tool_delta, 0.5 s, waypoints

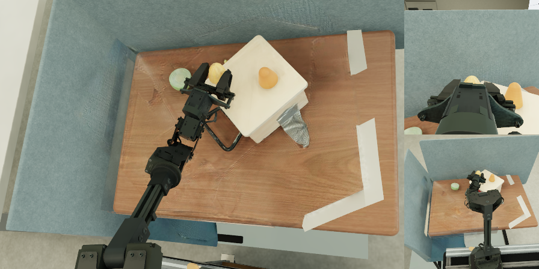R -210 627 300, 37 10 93, 93 5 -37, 34. Camera 784, -34 90 27, 94 35 0

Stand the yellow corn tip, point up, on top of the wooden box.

R480514520487509497493
